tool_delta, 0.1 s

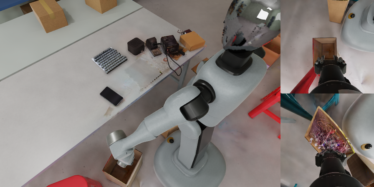R 296 1550 885, -27 96 6, -1 6 -100, 3. L -95 1438 399, -3 98 20, 87 12 -47, 49. Camera 1105, 0 82 57, 100 0 0

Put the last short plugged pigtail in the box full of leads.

R502496503501500501515 L500500500500500500501
